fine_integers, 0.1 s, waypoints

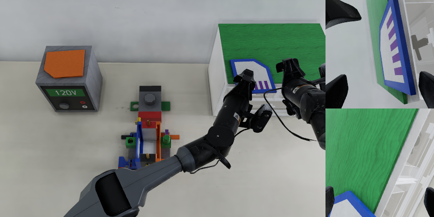R 450 -345 258, 74 -12 -66, -65 -35 -67, 99. L 430 -216 272, 88 -44 -21, -18 10 -98, 80. Camera 4 4 865, 51 0 -86, 1 -100 0
45001,-34530,25765,-20638,15143,-10370,9940,43047,-21636,27163,-10594,17274,-13956,8004

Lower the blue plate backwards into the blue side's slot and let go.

44976,-34469,25717,-20635,15066,-10347,9901,43734,-21942,27187,-10581,17288,-13973,8004
